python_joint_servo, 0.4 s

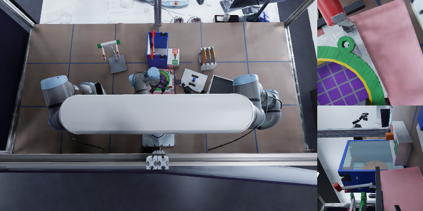R joints 2 -88 108 -156 -39 -90, 349 -205 110, 78 63 0, 0 1 -100, 43. L joints -21 -137 -107 -71 -105 41, 313 20 164, 0 0 -100, -90 43 0, 22. Camera -141 -15 1607, 21 1 -98, -1 -100 -1
right.servo_j([0.028, -1.543, 1.883, -2.718, -0.685, -1.572])
right.gripper.move(0.043)
left.servo_j([-0.368, -2.383, -1.864, -1.247, -1.827, 0.720])
left.gripper.move(0.022)

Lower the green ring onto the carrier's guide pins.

right.gripper.move(0.042)
left.servo_j([-0.359, -2.373, -1.845, -1.280, -1.812, 0.714])
left.gripper.move(0.000)
